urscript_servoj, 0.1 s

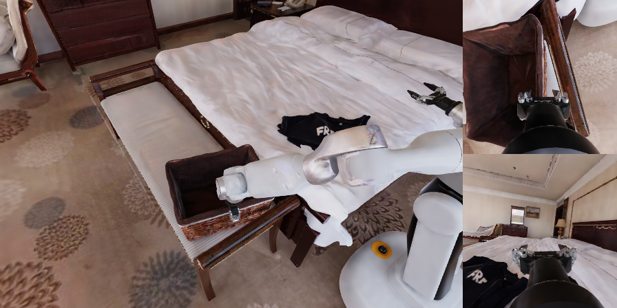R joints -104 79 45 128 11 4 3, 416 -338 277, 99 -11 3, -11 -99 10, 101. L joints 153 24 -65 -50 -11 -33 25, 448 652 9, 23 -6 -97, -94 23 -24, 71. Camera 11 915 884, 58 -36 -73, -53 -85 0
servoj([-1.8143, 1.3764, 0.7817, 2.2399, 0.1959, 0.0622, 0.0559]) # right
rq_move(0) # right
servoj([2.6730, 0.4265, -1.1341, -0.8793, -0.1872, -0.5735, 0.4290]) # left
rq_move(75) # left

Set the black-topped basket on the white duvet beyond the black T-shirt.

servoj([2.7056, 0.4463, -1.1387, -0.8535, -0.2014, -0.5817, 0.4107]) # left
rq_move(77) # left
